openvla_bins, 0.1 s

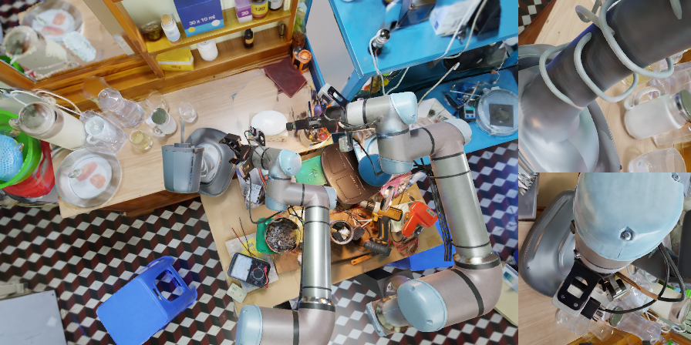R 102 -140 832, -80 3 60, -58 20 -79, 34. L -125 -83 1051, -73 -18 66, -32 -75 -57, 87. Camera 1229, 0 -15 -99

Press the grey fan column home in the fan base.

done
